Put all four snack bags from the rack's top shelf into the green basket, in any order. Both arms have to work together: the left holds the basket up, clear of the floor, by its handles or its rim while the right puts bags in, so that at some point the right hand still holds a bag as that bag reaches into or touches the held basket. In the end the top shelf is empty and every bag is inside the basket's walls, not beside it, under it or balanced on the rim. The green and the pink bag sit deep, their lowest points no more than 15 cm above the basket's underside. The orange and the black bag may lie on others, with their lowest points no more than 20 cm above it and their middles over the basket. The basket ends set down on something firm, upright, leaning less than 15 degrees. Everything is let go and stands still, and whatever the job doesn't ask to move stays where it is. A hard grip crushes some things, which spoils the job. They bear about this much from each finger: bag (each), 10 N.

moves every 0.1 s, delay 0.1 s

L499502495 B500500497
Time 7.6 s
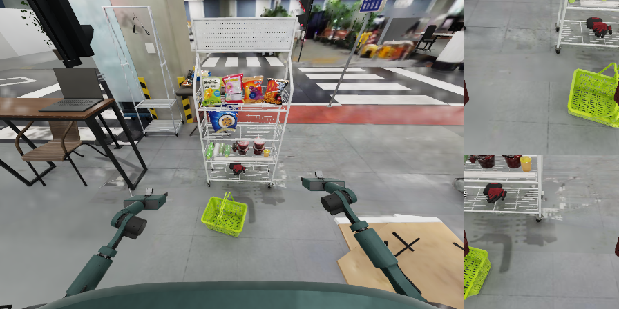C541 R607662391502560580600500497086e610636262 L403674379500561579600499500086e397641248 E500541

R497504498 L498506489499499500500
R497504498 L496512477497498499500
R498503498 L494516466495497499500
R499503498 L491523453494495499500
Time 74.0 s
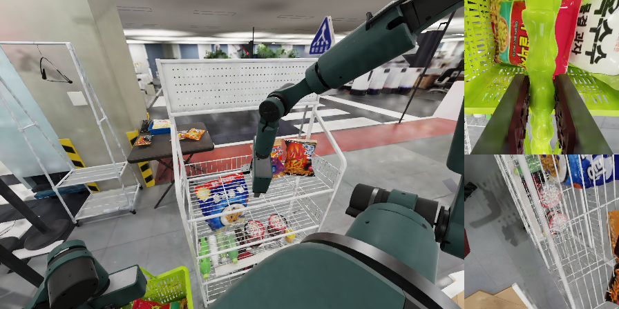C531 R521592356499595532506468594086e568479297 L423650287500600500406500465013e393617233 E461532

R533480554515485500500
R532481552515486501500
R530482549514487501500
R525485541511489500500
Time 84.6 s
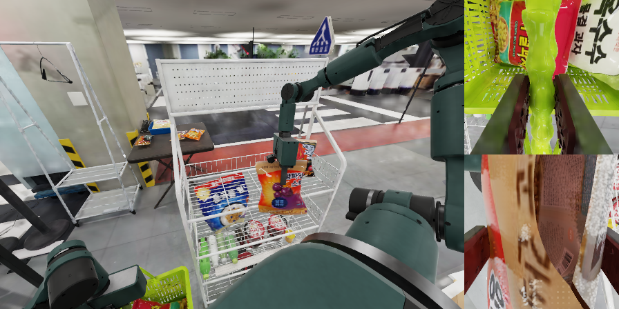C531 R539593351497597474513526596058e590487329 L423650287500600500406500465013e393617233 E461532

R471501451499517501500
R468504454499517501500
R465507457498518501500
R463511461498518501500
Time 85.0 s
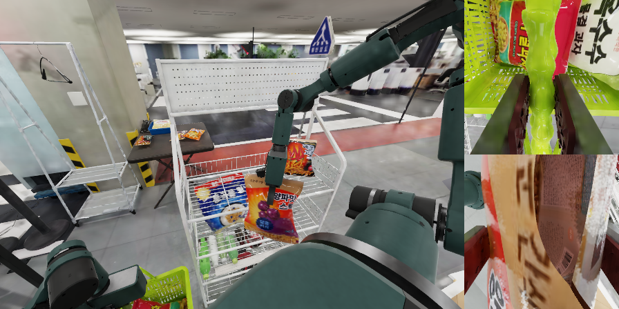C531 R525595332488596474538528588058e584483320 L423650287500600500406500465013e393617233 E461532

R462513465498519501500
R459516470498519502500
R458519474498518502500
R458521478498518502500
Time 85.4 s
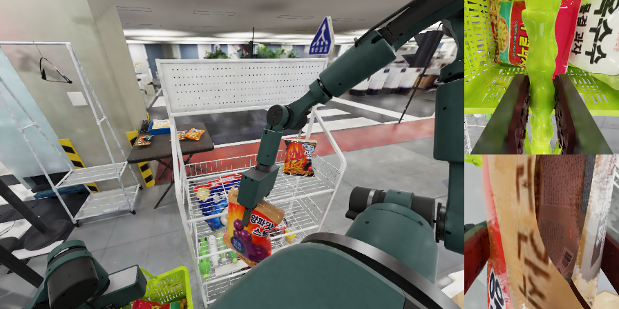C531 R509600320479595476558531575058e574481317 L423650287500600500406500465013e393617233 E461532

R458522480497519502500
R458522481497518502500
R459522482498517502500
R460522482498517503500
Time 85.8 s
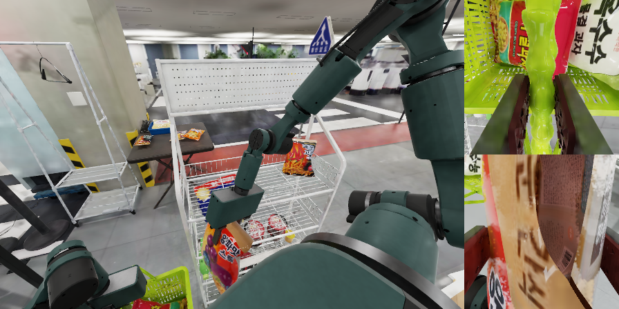C531 R489610312469593481576537553058e556485322 L423650287500600500406500465013e393617233 E461532

R460523482497517503500
R465525484497513503500
R470526485497509504500
R474527488497507505500
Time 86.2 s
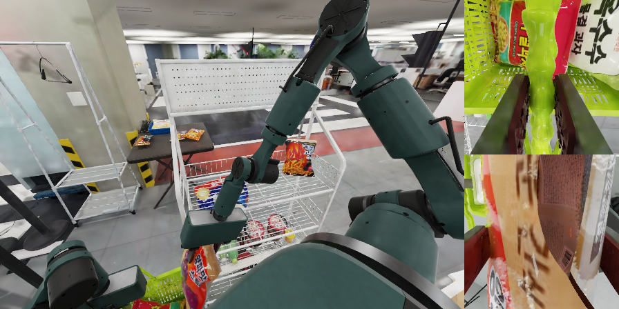C531 R475619305462591484583541538058e543494331 L423650287500600500406500465013e393617233 E461531

R476528490496505505500
R478531490496502506500
R478534490496501508500
R480537491496501508500
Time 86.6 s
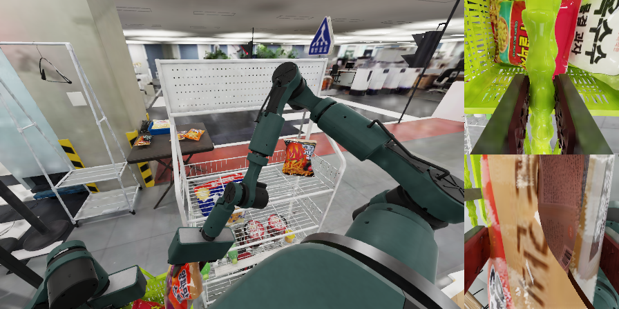C531 R463633301451585481579552531058e533521355 L423650287500600500406500465013e393617233 E461531

R481538491497500507500
R482540492497500506500
R483542493498500505500
R486543493498500504500
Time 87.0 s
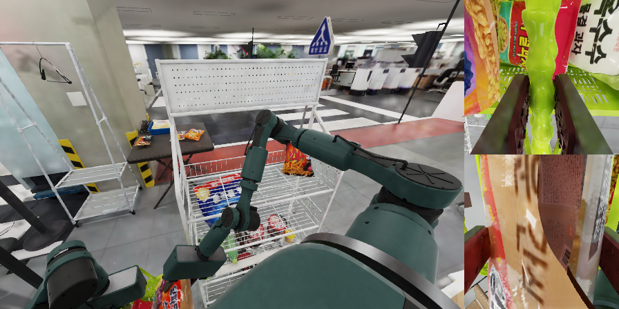C531 R455649299443579479574561528058e528549365 L423650287500600500406500465013e393617233 E461531

R487542494498500503500
R489540495
R490537495499500502500
R493531496
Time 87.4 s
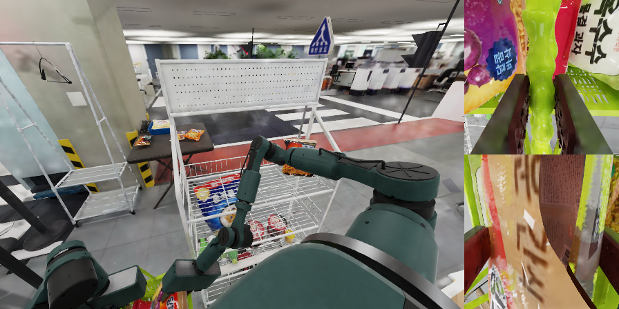C531 R450666297440577478572564527058e526568365 L423650287500600500406500465013e393617233 E461531

R496527497
R497518497
R499513499
R499507500
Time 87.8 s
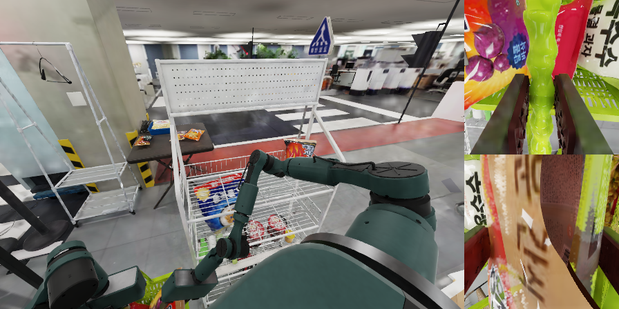C531 R448673296439576478571565527058e526577363 L423650287499600499406499465013e393617233 E461531

R500502500
hold
hold
hold
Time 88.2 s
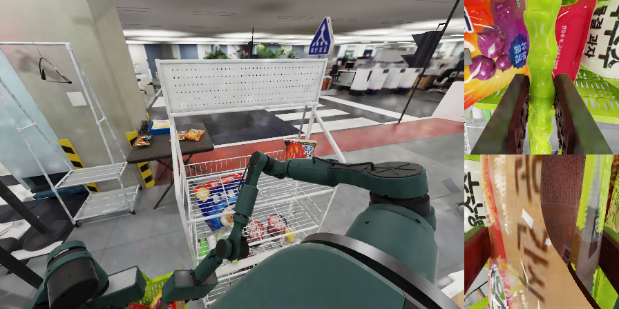C531 R448674296439576478571565527058e526578363 L423650287499600499406499465013e393617233 E461531

R500501500500500500521
R500500500500500500521
R500500500500500500510
hold
